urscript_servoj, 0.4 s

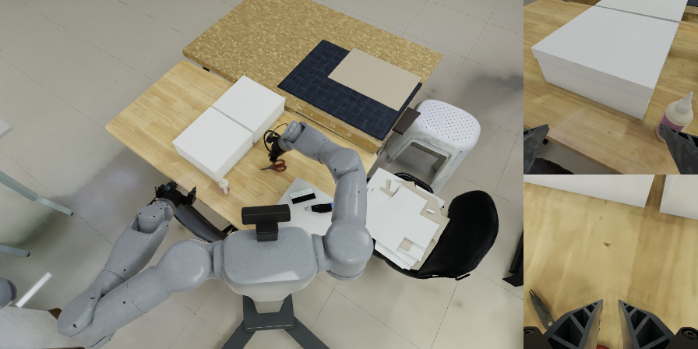R joints -13 -72 -25 -46 69 24 33, 566 -53 36, 21 41 -89, 88 -47 0, 11. L joints 161 -28 -131 -132 -64 18 5, 358 297 178, 78 -23 -58, -28 -96 1, 83. Camera -182 18 1267, 47 -2 -89, -7 -100 -2
servoj([-0.2313, -1.2560, -0.4440, -0.7966, 1.2029, 0.4198, 0.5759]) # right
rq_move(221) # right
servoj([2.8104, -0.4897, -2.2809, -2.3002, -1.1201, 0.3131, 0.0919]) # left
rq_move(0) # left

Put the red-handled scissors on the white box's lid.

servoj([-0.1044, -1.4325, -0.6799, -0.6416, 0.9171, 0.3283, 0.9897]) # right
rq_move(14) # right
